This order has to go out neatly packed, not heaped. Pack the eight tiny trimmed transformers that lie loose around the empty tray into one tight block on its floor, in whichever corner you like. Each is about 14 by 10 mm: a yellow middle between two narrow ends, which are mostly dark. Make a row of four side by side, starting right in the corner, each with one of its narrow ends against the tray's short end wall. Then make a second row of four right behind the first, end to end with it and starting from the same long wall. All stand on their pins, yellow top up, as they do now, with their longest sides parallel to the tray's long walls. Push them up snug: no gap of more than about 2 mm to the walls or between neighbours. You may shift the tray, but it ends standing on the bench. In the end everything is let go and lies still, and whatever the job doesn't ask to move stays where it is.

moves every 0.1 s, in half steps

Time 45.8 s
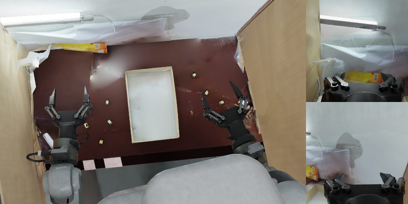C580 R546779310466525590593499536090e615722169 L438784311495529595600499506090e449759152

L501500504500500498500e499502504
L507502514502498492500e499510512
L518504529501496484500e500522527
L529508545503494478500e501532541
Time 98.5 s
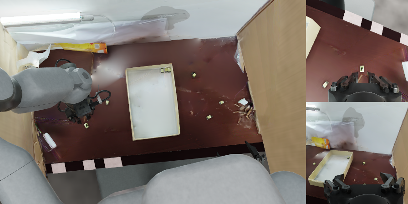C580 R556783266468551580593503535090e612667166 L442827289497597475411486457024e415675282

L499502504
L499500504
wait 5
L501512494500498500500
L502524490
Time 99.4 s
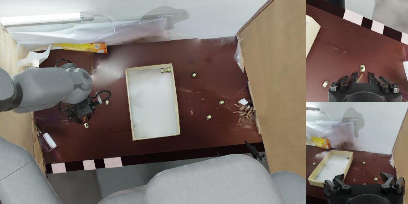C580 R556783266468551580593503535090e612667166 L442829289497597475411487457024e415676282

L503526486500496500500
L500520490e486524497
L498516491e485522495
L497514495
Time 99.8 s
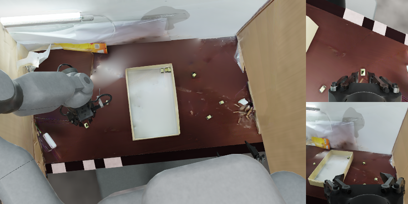C580 R556783266468551580593503535090e612667166 L442833287498597475411487455024e413680282

L497514497
L497514497
L499516496
L499510496500500500483
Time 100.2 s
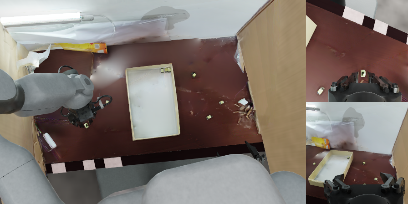C580 R556783266468551580593503535090e612667166 L442835286498597476412487455021e413683283

L498504498500500500483e491508496
L496500499500500500490e491506496
hold
hold
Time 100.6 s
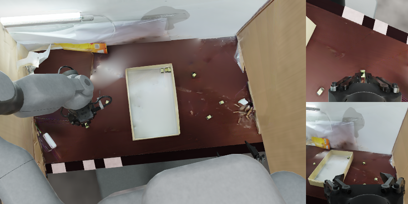C580 R556783266468551580593503535090e612667166 L442836286498597476411487455010e412682282

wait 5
L500468508501490504500
L502438517503480505500
L509426526509472506500
L509428523508466508500
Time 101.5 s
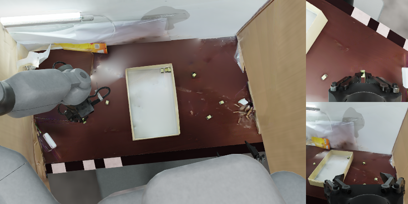C580 R556783266468551580593503535090e612667166 L442824289497598478421484440010e410675279

L518446518509466504500
L522462521509466504500
L526476514508466502500
L528482521510464502500
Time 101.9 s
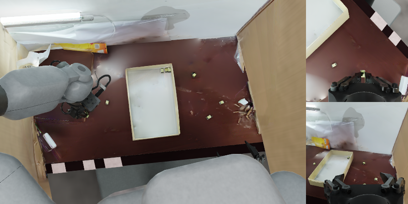C580 R556783266468551580593503535090e612667166 L446817293499599484441486421010e407671276

L529488519510464500500
L533490519510466500500
L533494516508464500500
L535496516507464497500
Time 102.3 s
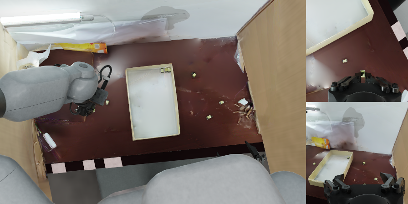C580 R556783266468551580593503535090e612667166 L451815297501600491465492407010e405672275

L533498517507464497500
L533498519509464498500e500508502
L535498518509464496500e503504505
L533500516507464495500
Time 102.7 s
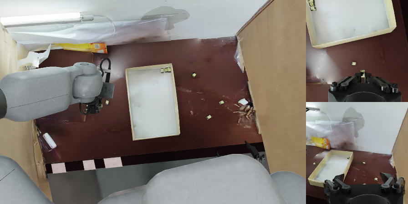C580 R556783266468551580593503535090e612667166 L457815301505600498492498400010e404675275

L533502517505464495500
L533502516505464495500e505510507
L535502520507464495500e512504511
L530502521507466497500
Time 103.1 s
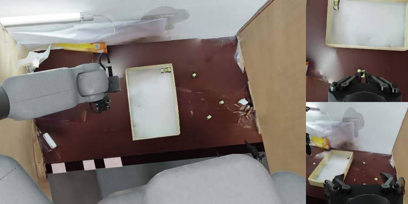C580 R556783266468551580593503535090e612667166 L464815305508600504520502402010e404678275

L535502518505464495500
L536502520506464493500e517506514
L536502524505464495500e524502520
L536504524505464497500
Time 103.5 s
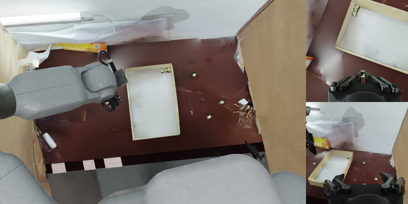C580 R556783266468551580593503535090e612667166 L471816309510599510547504412010e406681278

L540504525505464497500
L544506522503464495500e528512522
L547506527503464495500e545500530
L543504530504466499500
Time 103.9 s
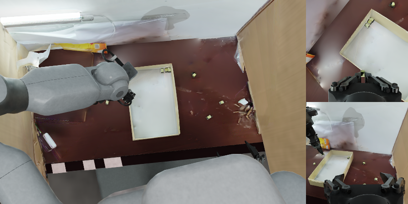C580 R556783266468551580593503535090e612667166 L480817313509598515569504428010e412684282

L548506531504464501500
L559508531504464501500e560514536
L564508536503466503500e571514538
L559510540505468505500
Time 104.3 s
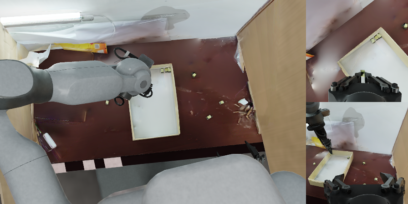C580 R556783266468551580593503535090e612667166 L490818319504598518584507447010e422687288

L543508528503478503500
L544510524502478502500
L550512533505468505500
L540508521503480503500e525556508
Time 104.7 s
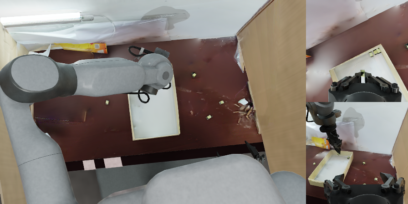C580 R556783266468551580593503535090e612667166 L500820325496598522593511466010e433695292

L531512519504478501500e507570497
L530520523504468499500
L532514511502480498500
L514516511505478497500e497564487
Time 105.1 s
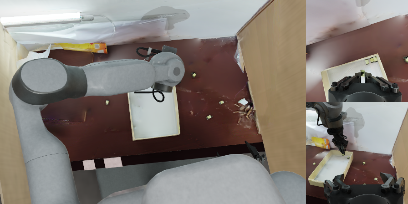C580 R556783266468551580593503535090e612667166 L505823329493597524598512483010e436705292

L505522513507470495500e486578481
L506524499503478495500
L505516503503488497500
L499514506502490498500e495538487
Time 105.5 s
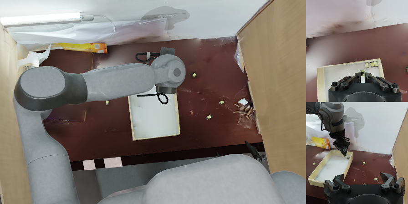C580 R556783266468551580593503535090e612667166 L506827330492596526600509497010e434715289

L499516506502490498500e493542484
L502516500501490496500
L499514504502492498500
L497514505502492498500
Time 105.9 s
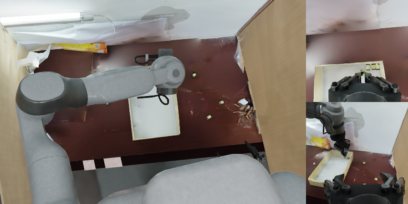C580 R556783266468551580593503535090e612667166 L506830331491596527600508503010e433721287

L500512502502494498500e497528487
L502506500e496524489
L503502497
L500498502
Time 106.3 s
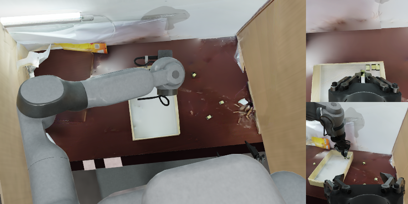C580 R556783266468551580593503535090e612667166 L506831331492596528600507505010e433724286

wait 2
L498504508500498500500
L497508514500496500500
L499510514
L504510509498498500500
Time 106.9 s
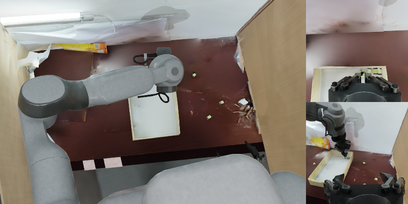C580 R556783266468551580593503535090e612667166 L505832333491596528599507507010e433725286

L505508507e506522493
L507506504e504524491
L510506502
L509502506
